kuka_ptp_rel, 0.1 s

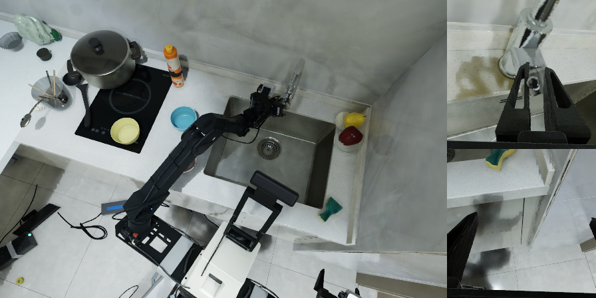R joints 2 -1 0 1 0 -1, 141 -324 135, 86 5 -50, 6 -100 0, 101. L joints -23 125 -104 -33 13 -11, 642 135 108, 93 -16 -32, -6 -95 31, 12. Camera 36 23 1006, 31 19 -93, 53 -85 0

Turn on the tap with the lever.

L: PTP_REL {A1 -0.15, A2 -0.03, A3 0.67, A4 -0.56, A5 -0.03, A6 0.05}
L: GRIP(0.0)
